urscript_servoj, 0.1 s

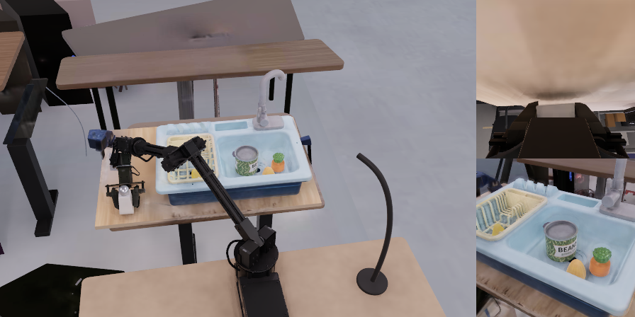R joints 40 51 -31 31 110 42, 232 295 -6, -80 0 -61, -4 -100 4, 35. Camera -665 147 927, 74 -12 -67, -15 -99 0
servoj([0.6907, 0.8874, -0.5373, 0.5437, 1.9116, 0.7321])
rq_move(82)

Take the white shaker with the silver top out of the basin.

servoj([0.6903, 0.8966, -0.5372, 0.5317, 1.9023, 0.7258])
rq_move(255)
